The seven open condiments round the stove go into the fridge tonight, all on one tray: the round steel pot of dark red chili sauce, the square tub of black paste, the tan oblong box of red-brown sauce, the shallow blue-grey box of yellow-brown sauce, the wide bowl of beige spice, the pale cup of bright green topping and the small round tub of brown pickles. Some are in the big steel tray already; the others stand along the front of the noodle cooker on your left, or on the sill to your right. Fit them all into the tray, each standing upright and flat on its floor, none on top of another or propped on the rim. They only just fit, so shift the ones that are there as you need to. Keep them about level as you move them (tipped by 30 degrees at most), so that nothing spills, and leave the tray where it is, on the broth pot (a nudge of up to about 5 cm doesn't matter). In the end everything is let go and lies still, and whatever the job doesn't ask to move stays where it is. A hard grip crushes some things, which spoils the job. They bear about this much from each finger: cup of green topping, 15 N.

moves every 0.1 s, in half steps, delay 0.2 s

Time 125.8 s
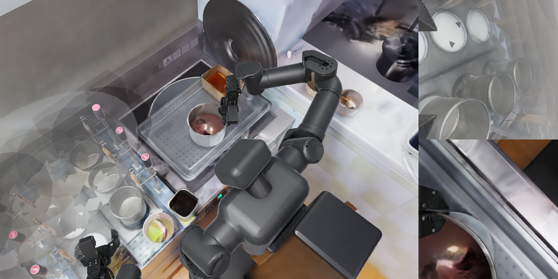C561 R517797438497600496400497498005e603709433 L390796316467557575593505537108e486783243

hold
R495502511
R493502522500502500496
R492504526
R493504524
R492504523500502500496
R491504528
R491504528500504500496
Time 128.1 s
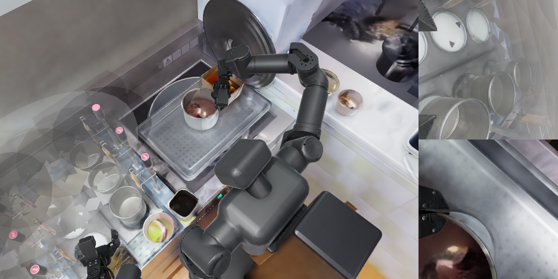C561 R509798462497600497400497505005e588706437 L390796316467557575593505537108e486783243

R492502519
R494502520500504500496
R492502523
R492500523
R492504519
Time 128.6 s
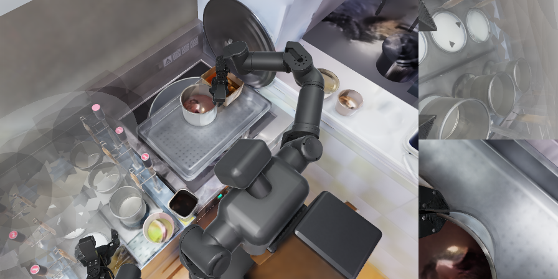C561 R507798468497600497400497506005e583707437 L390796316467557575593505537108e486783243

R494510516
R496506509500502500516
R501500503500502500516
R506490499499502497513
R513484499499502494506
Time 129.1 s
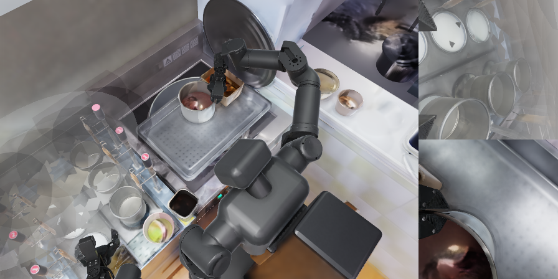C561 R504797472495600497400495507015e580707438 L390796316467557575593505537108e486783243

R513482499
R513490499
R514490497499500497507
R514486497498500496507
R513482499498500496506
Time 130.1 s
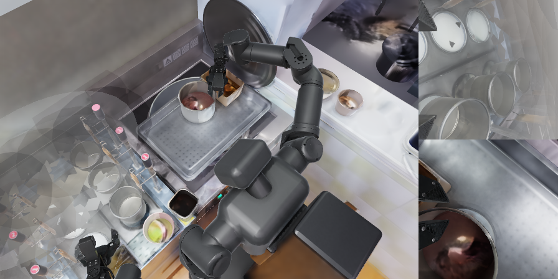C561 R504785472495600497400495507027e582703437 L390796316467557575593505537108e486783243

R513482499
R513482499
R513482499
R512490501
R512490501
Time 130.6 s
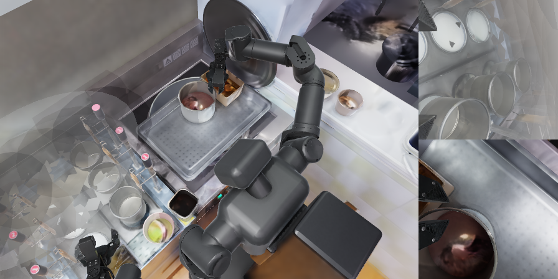C561 R504778471495600497400495507027e583701436 L390796316467557575593505537108e486783243

R513486499
R512480501
R512480501
R512482501
R512490501
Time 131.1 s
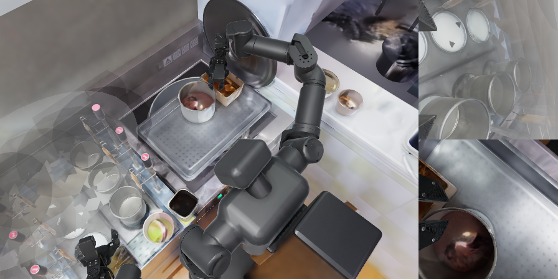C561 R504771471495600497400495507027e583699436 L390796316467557575593505537108e486783243

R512502501
R512510501
R511512498
R511512498
R511512498
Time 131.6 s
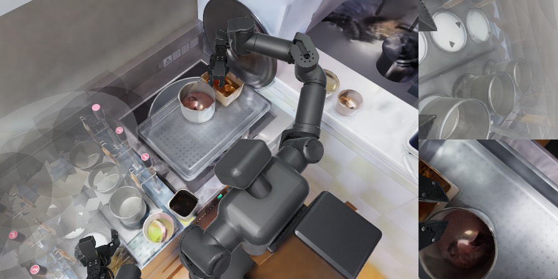C561 R504768471495600497400495507027e583699436 L390796316467557575593505537108e486783243

R512512501
R510512499
R506508499
R503506499
R503504499
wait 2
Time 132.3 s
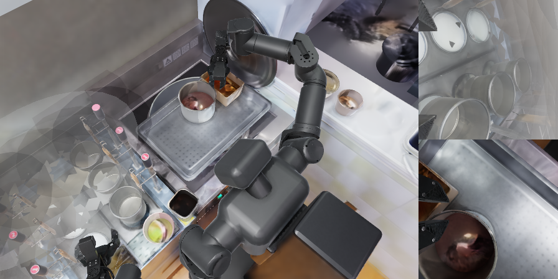C561 R506770471496600497400497507027e582699436 L390796316467557575593505537108e486783243

hold
R488504489500496500500e494498501
R453518454503484499500e474496502
R410536401507468497500e447492501
R381554344507452497500e421492500
R375572294504440501500e402494495
R393586250501432503500e392502488
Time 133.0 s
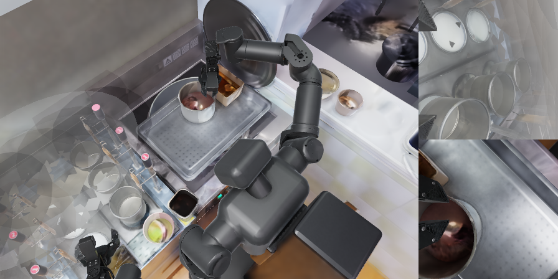C561 R490777454498600500401498488027e573698435 L390796316467557575593505537108e486783243

R424588218498428503500e387508482
R463582206492428504500e389516476
R502568215487432506500e399520471
R530550250484442506500e416520471
R541532306485454504500e436518474
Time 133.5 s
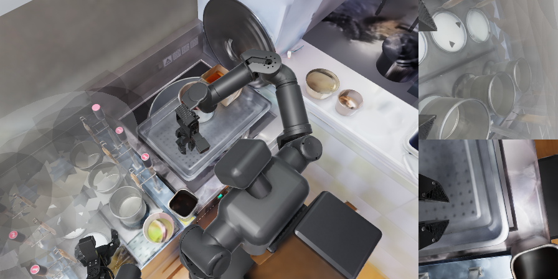C561 R473797386493600494425491434027e549699431 L390796316467557575593505537108e486783243

R533516382491472503500e461512483
R514504454496488502500e484506492
R502498489
R498498496
R497498498
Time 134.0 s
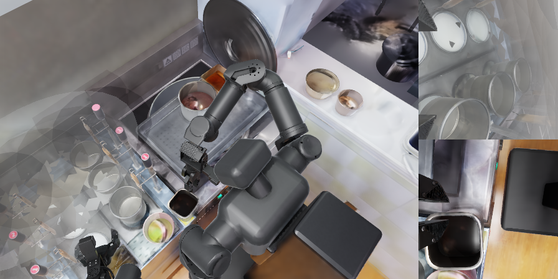C561 R479801360493599485441484421027e539702427 L390796316467557575593505537108e486783243

R497498498
R497498498
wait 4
R499512497
R499524494
R502532494
R502532497501498498500
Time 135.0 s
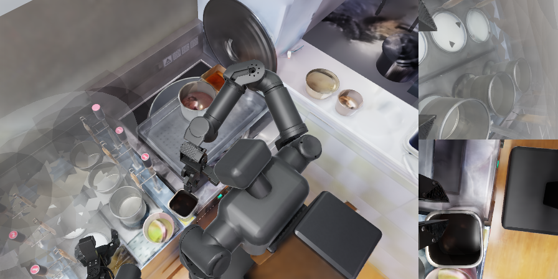C561 R478803359492599485442483420027e538703427 L390796316467557575593505537108e486783243

R503520499
R501520498
R499526497
R499532497
R501530498
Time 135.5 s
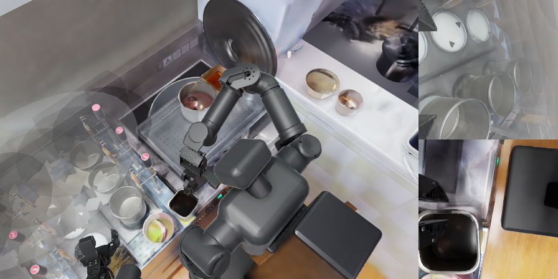C561 R478809358493599485443484420027e535707426 L390796316467557575593505537108e486783243

R501526498e496528502
R503516499e499526504
R499514497
R497516501
R500512500
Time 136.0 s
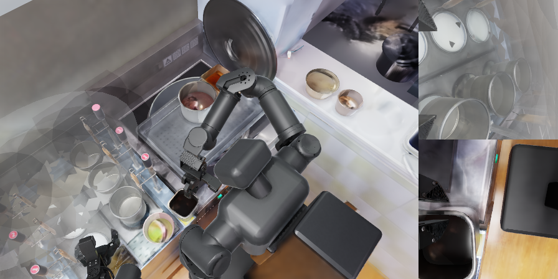C561 R478814357493599485443484419027e533711426 L390796316467557575593505537108e486783243

R502508501499500497474
R499508502500500500473
R502506501500502500482e502514504
R503504499500502500495e504512505
R504504501499500497495
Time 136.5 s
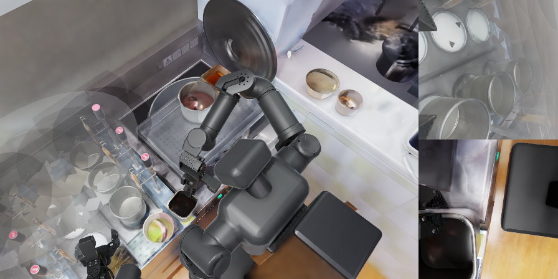C561 R477816357493599485443484419007e533713426 L390796316467557575593505537108e486783243

R504504501499500497495
R504492501
R504480501
R502476501
R494468501
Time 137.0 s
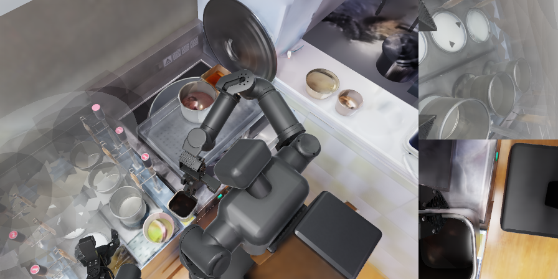C561 R479815357495599485442485420007e533713426 L390796316467557575593505537108e486783243

R496466499
R496470499
R494482501
R497490501
R497492501e505506503
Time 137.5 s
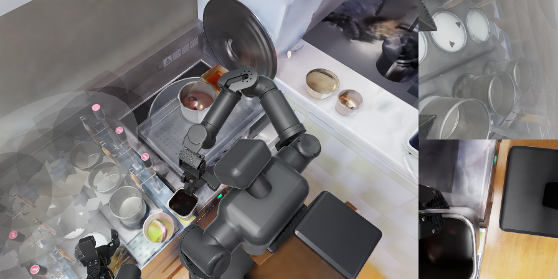C561 R478810357494599485443485420007e535711427 L390796316467557575593505537108e486783243

R497492501
R497494498
R496496499
R496496499
R497496501
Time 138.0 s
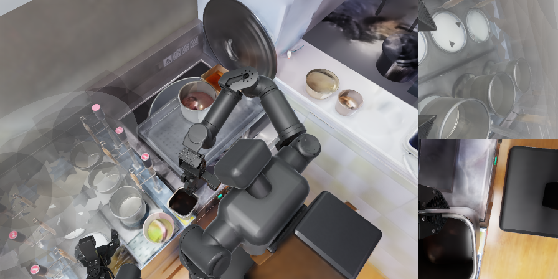C561 R478809357494599485443484420007e535711427 L390796316467557575593505537108e486783243

hold
hold
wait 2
R507454519500502500495e526476512
R523366549500504500495e576434527
R522340553e590424527
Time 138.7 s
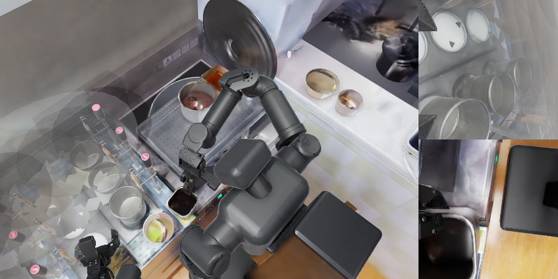C561 R480806358495599485442485420007e538709428 L390796316467557575593505537108e486783243

R502406530502502508495e553456511
R500476507
R503502499
hold
hold
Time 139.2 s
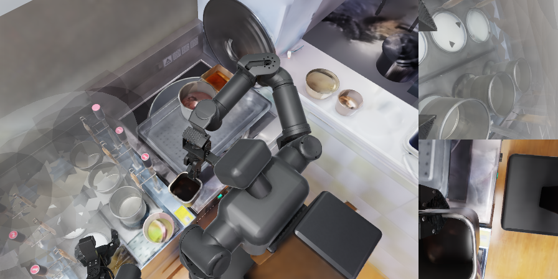C561 R482786365493599485441484421007e549700432 L390796316467557575593505537108e486783243

hold
R496500509e503502502
R488500533498502503495e514506507
R479500563498504506495e532510514
R479504597498506506495e545516518
R487508624498506506495e556522521
R502514648499508504495e566526520
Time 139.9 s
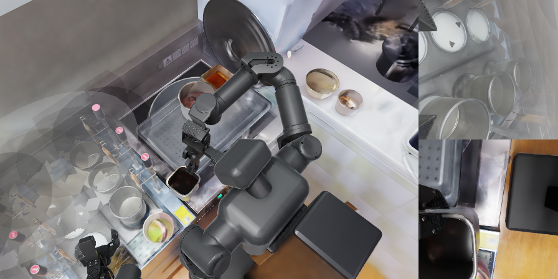C561 R479786376489598484441481421007e555702434 L390796316467557575593505537108e486783243

R527522662499510502495e572526519
R553528663499510497495e575526514
R576534656501510496495e573526510
R588536635500510493495e566524506
R591532612499510490495e557520502
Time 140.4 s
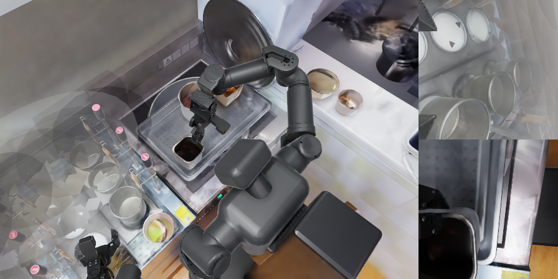C561 R488791416487598486437481424007e571707438 L390796316467557575593505537108e486783243

R578526578498508492495e543516500
R549516542498504496495e527510499
R520508513e510504499
hold
hold
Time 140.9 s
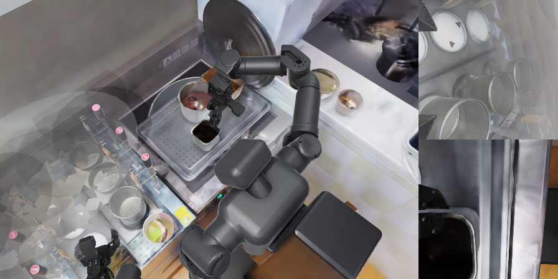C561 R503796434491599486433484428007e581711438 L390796316467557575593505537108e486783243

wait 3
R503510502
R504520508497500501495
R506526513496500502495
R502514508
R499512502
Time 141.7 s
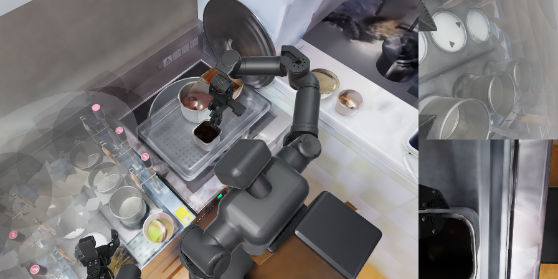C561 R505800435491598484433482428007e581712438 L390796316467557575593505537108e486783243

R497516501
R499516502
R498508499
R498502499502500501516
R500498500501500498516
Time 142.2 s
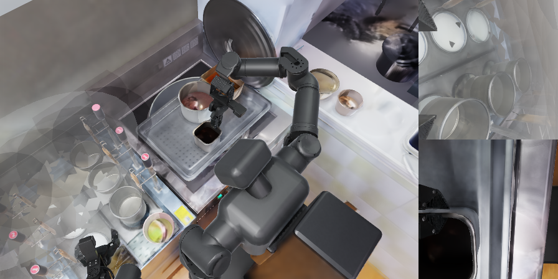C561 R505803436490598484433482428007e581714439 L390796316467557575593505537108e486783243

R503486502501500498513
R506478506501500498505
R507476507
R507484507
R507484507503500499506
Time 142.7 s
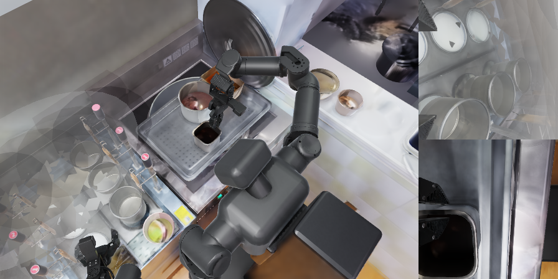C561 R504798436490598484433481428021e581712438 L390796316467557575593505537108e486783243

R509480508501500498506
R508474506
R508474510
R509474508
R508476510
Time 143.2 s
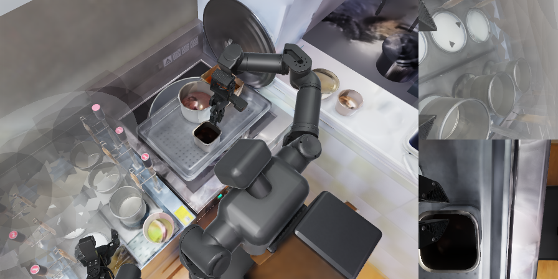C561 R505792436490598483433481428026e582710438 L390796316467557575593505537108e486783243

R507484507
R506482506
R505478503
R504474505
R504478505
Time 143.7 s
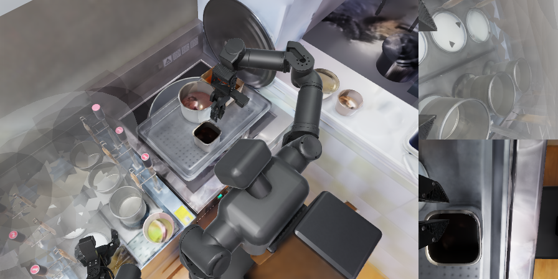C561 R506785437490598483433481428026e583708438 L390796316467557575593505537108e486783243

R504478505
R503476502
R503474502
R503478502
R504490505
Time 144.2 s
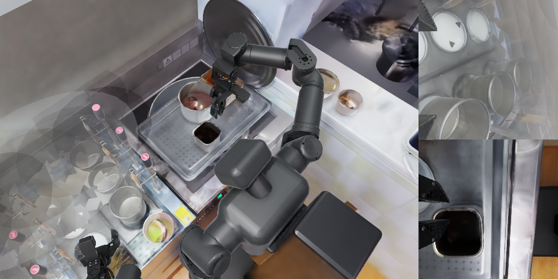C561 R506778437490598483433481428026e583705437 L390796316467557575593505537108e486783243

R504500505
R505504503
R503504502
R503504502
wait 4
R500488500
